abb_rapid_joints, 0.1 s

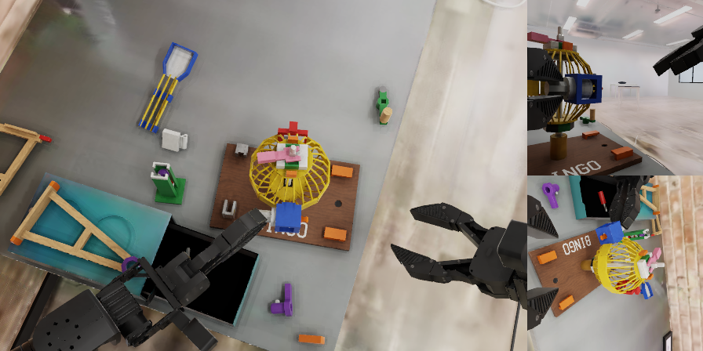R joints -86 -107 102 -145 -66 18 18, 352 -181 180, 44 69 -57, 84 -54 0, 61. L joints -5 70 -45 -130 -44 5 12, 384 52 141, 65 -76 -4, -4 2 -100, 18. Camera 154 42 1013, 33 0 -94, -1 -100 0
T_ROB_R: MoveAbsJ [-85.9,-106.9,102.4,-144.7,-66.3,18.3,18.4], vmax, fine, tool0;
T_ROB_R: g_MoveTo 60.6;
T_ROB_L: MoveAbsJ [-4.8,70.1,-45.0,-130.2,-44.1,5.5,11.8], vmax, fine, tool0;
T_ROB_L: g_MoveTo 17.5;

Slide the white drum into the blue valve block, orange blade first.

T_ROB_R: g_MoveTo 61.0;
T_ROB_L: MoveAbsJ [-4.8,69.4,-45.2,-130.4,-44.5,5.6,11.3], vmax, fine, tool0;
T_ROB_L: g_MoveTo 0.0;
